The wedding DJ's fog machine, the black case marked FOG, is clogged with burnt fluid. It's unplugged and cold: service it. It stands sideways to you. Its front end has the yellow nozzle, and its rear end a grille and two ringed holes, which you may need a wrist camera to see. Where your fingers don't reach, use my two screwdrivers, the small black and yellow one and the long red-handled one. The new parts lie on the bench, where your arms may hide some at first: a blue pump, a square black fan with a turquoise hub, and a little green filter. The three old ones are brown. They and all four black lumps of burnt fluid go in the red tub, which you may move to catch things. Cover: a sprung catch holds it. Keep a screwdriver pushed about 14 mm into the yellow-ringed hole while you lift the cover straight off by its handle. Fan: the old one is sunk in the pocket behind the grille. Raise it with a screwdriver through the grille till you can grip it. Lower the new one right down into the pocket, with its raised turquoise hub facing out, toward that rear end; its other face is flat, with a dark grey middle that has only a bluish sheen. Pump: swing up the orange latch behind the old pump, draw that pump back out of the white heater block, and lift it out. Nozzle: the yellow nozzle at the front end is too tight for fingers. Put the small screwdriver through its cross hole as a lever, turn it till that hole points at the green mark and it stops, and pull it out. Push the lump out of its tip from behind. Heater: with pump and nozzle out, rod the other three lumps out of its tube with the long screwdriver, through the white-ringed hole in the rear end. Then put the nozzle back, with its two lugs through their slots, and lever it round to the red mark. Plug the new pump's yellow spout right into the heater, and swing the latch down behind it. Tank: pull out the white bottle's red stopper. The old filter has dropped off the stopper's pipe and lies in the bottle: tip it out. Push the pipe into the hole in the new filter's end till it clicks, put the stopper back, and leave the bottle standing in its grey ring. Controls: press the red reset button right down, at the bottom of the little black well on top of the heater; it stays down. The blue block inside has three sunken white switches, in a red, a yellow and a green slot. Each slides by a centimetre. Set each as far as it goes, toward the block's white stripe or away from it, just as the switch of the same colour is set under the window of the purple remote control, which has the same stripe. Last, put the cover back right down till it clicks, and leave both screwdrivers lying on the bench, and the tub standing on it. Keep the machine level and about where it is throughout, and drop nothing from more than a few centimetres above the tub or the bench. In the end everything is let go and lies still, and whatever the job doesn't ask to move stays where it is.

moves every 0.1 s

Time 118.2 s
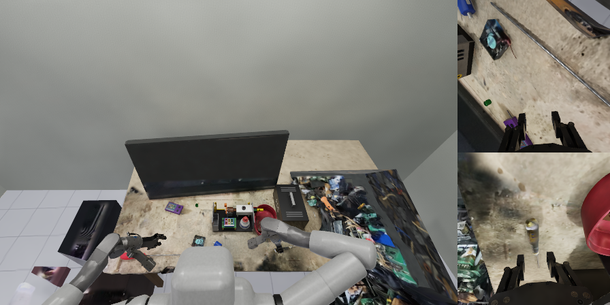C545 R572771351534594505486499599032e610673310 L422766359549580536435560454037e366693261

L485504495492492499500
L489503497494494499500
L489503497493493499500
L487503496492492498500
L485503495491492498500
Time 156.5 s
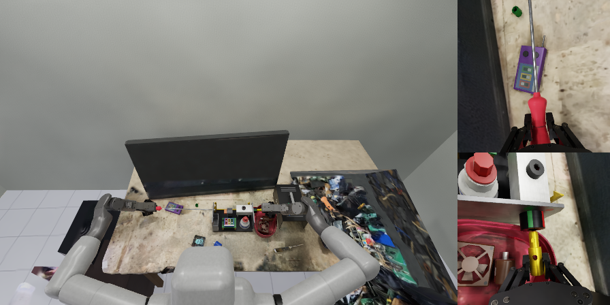C545 R556768402444574537502456590018e614687307 L403764404548581534497541409020e367701300

R507489500
R503482501
R499476501
R497474500
R496482500
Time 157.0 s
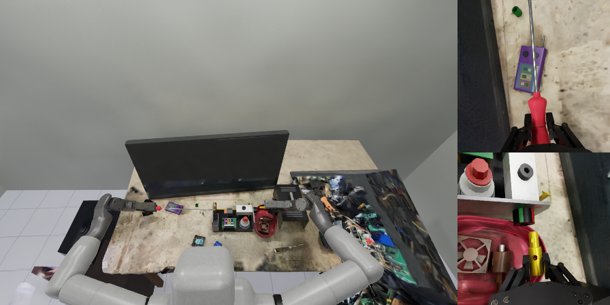C545 R558761402444574536502457590018e615685305 L403764404548581534497541409020e367701300

R496492500
R496498499
R496498499
R496498499
R496498499
R497498499
R498499499
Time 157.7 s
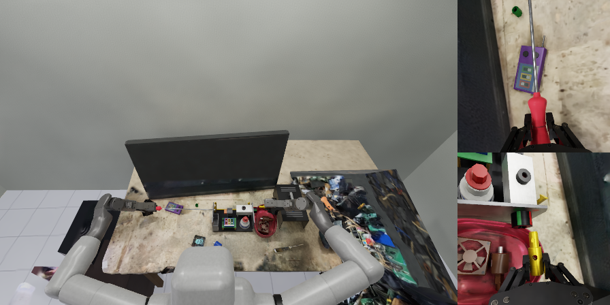C545 R558759402443574536502457590018e615685305 L403764404548581534497541409020e367701300

hold
hold
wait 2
L506501500
L512501500
L516502499
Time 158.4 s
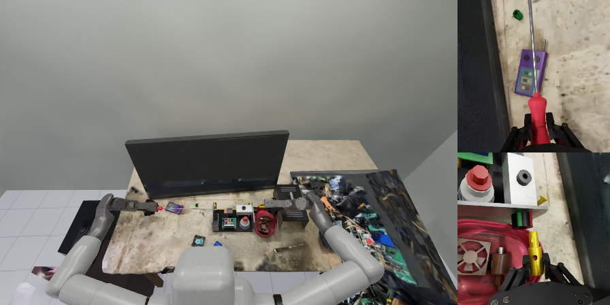C545 R557759402443574536501457590018e615685305 L406764404548580535498541409020e367701301

L515502499500501499490
L515503499
L515503500
L516502499
L514502499
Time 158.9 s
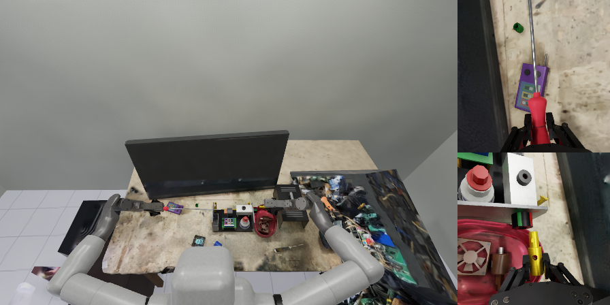C545 R557759402443574536501457590018e615685305 L413765404549580535498541409020e368702302

L514502499500500499490
L514502499
L513502499
L512502500
L511502499
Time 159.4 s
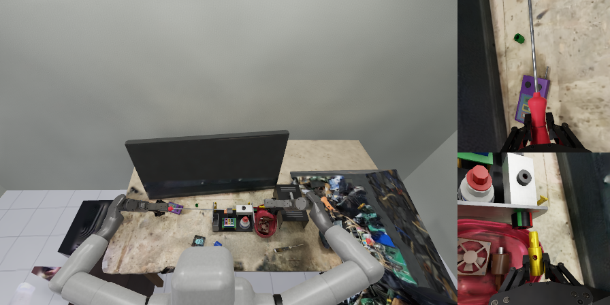C545 R557759402443574536501457590018e615685305 L419766404550579535498541409020e368702303

L510502499
L509502499
L508502500500500499490
L507502499
L506501499
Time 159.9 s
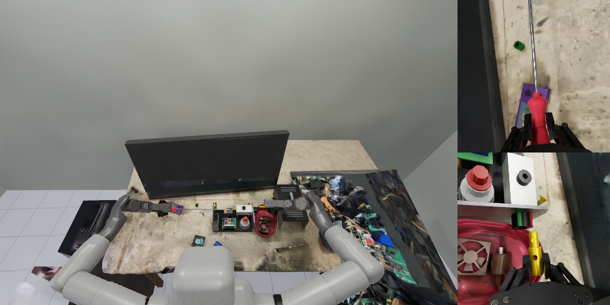C545 R557759402443574536501457590018e615685305 L423767404551579535499541409020e368703303

L506501499
L505501500
L505501499
L505501499
L505501499
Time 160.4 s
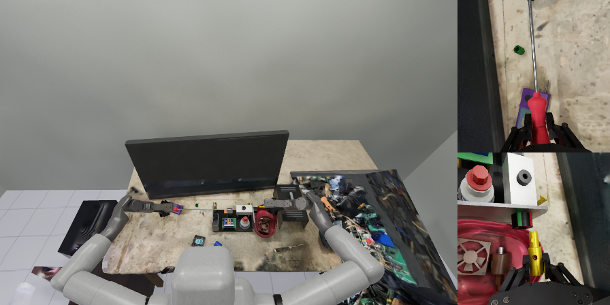C545 R557759402443574536501457590018e615685305 L425767404551579535499541409020e369703304

L504501500
L504501500
L505501500
L505501499
L505501499
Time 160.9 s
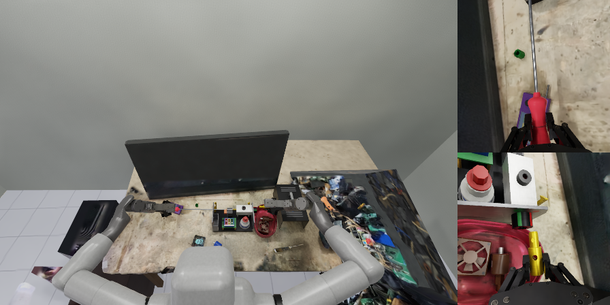C545 R557759402443574536501457590018e615685305 L428767404551579535499541409020e369703305

L504501499
L504501500
L503501500
hold
hold
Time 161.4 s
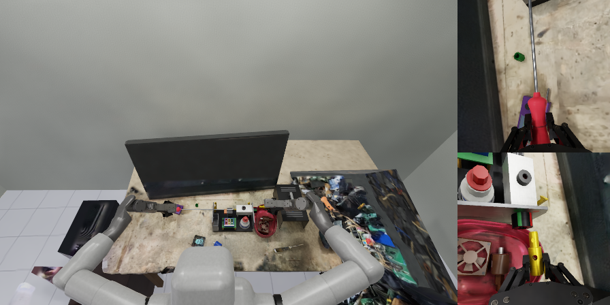C545 R557759402443574536501457590018e615685305 L429768404551579535499541409020e369703305

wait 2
L502500499
L505500499
L506500499
L504500499
L503500499
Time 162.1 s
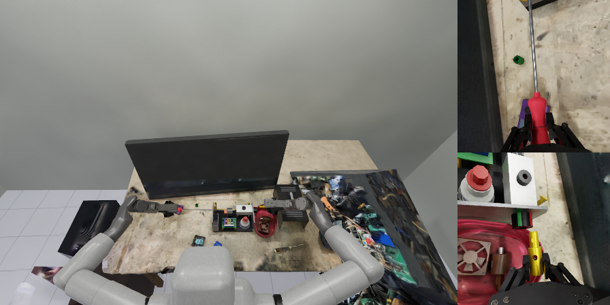C545 R557759402443574536501457590018e615685305 L431768403551579535499541409020e369703306

L504500500
L505500500
L505500500
L504500500
L503500500
